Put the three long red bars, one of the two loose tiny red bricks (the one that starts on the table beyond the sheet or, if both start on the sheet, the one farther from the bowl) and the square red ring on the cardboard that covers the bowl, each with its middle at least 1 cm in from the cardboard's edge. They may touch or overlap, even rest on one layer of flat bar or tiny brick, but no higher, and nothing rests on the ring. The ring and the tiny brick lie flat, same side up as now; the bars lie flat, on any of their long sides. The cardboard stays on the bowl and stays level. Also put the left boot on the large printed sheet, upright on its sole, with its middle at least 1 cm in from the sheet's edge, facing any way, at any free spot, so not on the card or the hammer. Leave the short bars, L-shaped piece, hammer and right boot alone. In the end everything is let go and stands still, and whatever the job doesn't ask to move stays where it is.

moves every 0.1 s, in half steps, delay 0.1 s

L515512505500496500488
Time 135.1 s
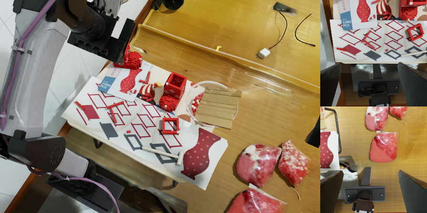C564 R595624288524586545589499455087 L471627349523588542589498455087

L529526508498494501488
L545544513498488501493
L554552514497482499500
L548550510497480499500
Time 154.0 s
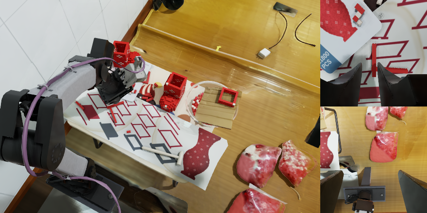C564 R595624288524586545589499455087 L468691351532592522544506410024

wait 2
L497510497498498501500
L496520495494496502500
L495530491489496504500
L496536489486496503500
L495528491489498504500
L495520493493498503500
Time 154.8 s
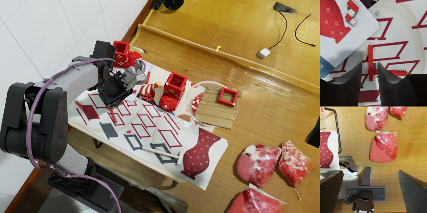C564 R595624288524586545589499455087 L468696349531594516544501410024

L497508497
L497504499
hold
hold
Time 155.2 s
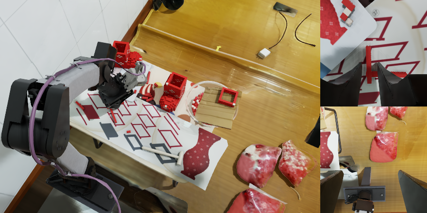C564 R595624288524586545589499455087 L468697349531594515544500410024

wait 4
L498502501501498502477
L498500501501498502477
L496500501501498502491
L498500501501498502494
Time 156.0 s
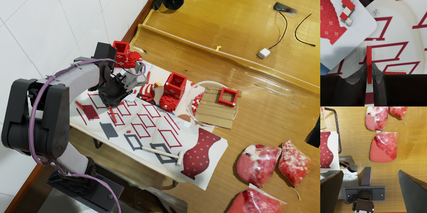C564 R595624288524586545589499455087 L468697349531594515545500410007

L500490504504500500494
L500478506508500499494
L502462512516500496494
L503446518522500496494
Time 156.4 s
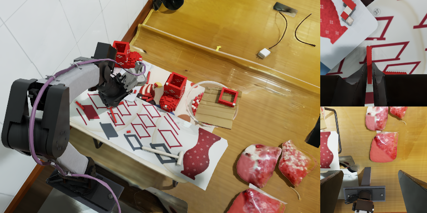C564 R595624288524586545589499455087 L467696349530594516545501411007

L503434520526500495494
L503432518528500494494
L502450512520500497494
L501468508512500498494
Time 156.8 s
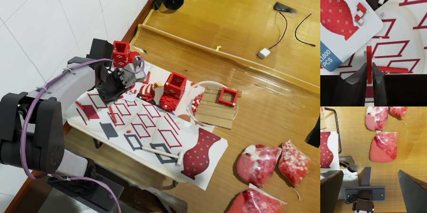C564 R595624288524586545589499455087 L468688352532591527545511411007

L500484504506500500494
L501486504
L501486504
L501486504
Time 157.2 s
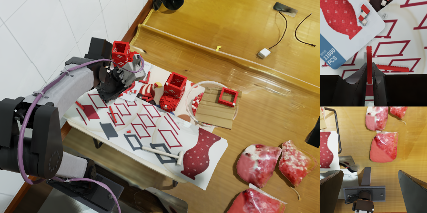C564 R595624288524586545589499455087 L468688352532591528545511412007

L501486504
L501488504
L503492501
L503496501
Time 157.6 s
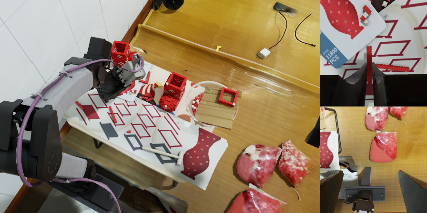C564 R595624288524586545589499455087 L468687352532590530545513412007

hold
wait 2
L503484503506500498494
L507470506511502496494
L527440515515496494494
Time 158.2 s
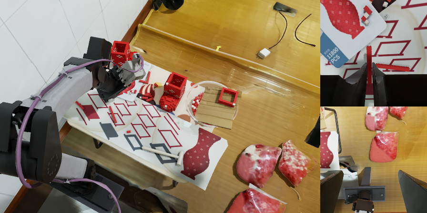C564 R595624288524586545589499455087 L468685352533589532546515412007

L547420523516488492494
L569424525511482489494
L573436524503476490494
L575454517495472491494
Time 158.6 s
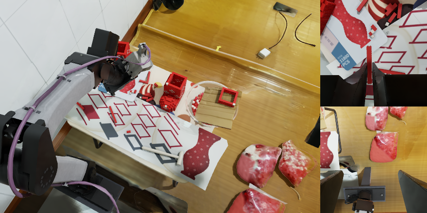C564 R595624288524586545589499455087 L478673355535585540550519415007

L551474515493474494494
L554490512490474495494
L563494508488472496494
L581490510487472494494
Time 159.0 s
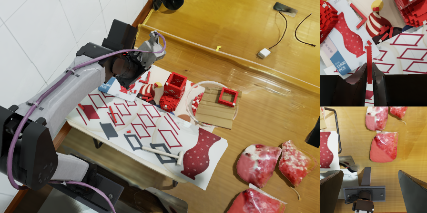C564 R595624288524586545589499455087 L488668357534584541559515420007

L557494510490476495494
L559498508490474497494
L567500502490474497494
L584500501490474495494
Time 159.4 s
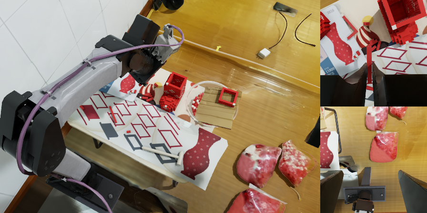C564 R595624288524586545589499455087 L500666357532585541567510426007

L558504502492478496494
L558506500493476498494
L567508496493476498494
L585508494492476496494
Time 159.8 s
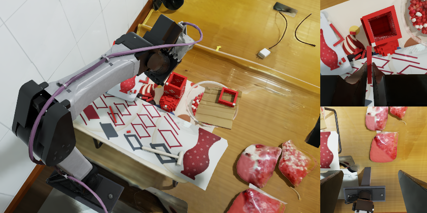C564 R595624288524586545589499455087 L511665355532586541573505432007

L561512496495478498494
L557514493496478500494
L565514491496476500494
L582516484495476498494
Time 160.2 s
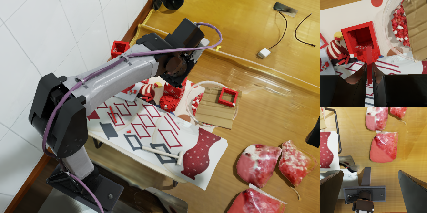C564 R595624288524586545589499455087 L522665352530586541579502438007

L560520490496480500494
L557522487496480500494
L562524483498478501494
L578526475497478499494
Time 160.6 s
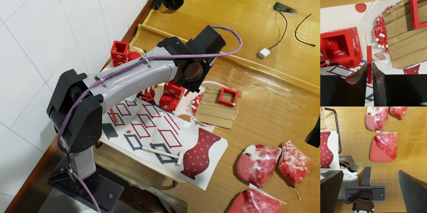C564 R595624288524586545589499455087 L533667349529586541583499445007

L558526483498482501494
L553530482498480501494
L556532479500478500494
L570536471500478500494
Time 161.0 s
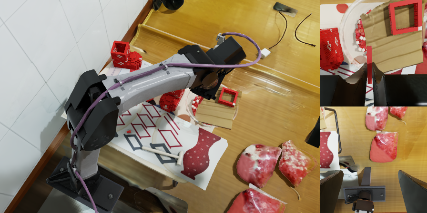C564 R595624288524586545589499455087 L543669344527586542587496451007

L553534476499484503494
L547540478499484503494
L540540483501484504494
L541542484501484504494
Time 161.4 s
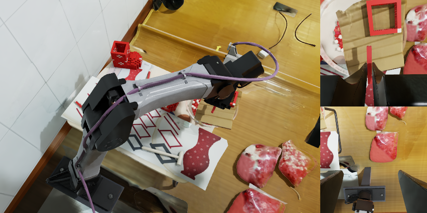C564 R595624288524586545589499455087 L552672339526587543590495457007

L537544480500486506494
L531538486502488506494
L521538494502490506494
L513536500502492506494
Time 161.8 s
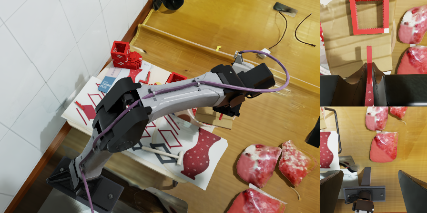C564 R595624288524586545589499455087 L557676334523587543592495461007

L509538501501494508494
L509538501501496508494
L510538498502498510494
L508538499502498510494
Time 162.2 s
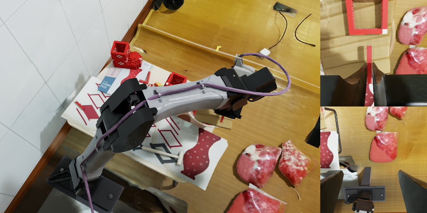C564 R595624288524586545589499455087 L558679334521588543593496463007

L508534499501498508494
L504530500503498507494
L503524503503498507494
L503522503503500507494
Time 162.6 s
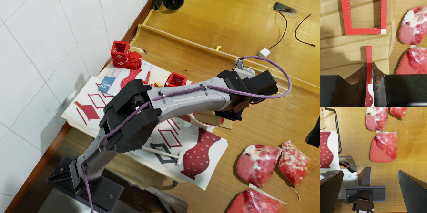C564 R595624288524586545589499455087 L558681334520588543593496464007

L503522503503500507494
L501522504503500507494
L501520502502500506494
L500512500
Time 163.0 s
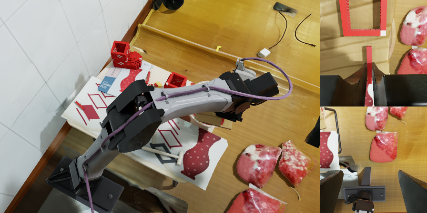C564 R595624288524586545589499455087 L558683334518588543593499464007

hold
hold
hold
hold
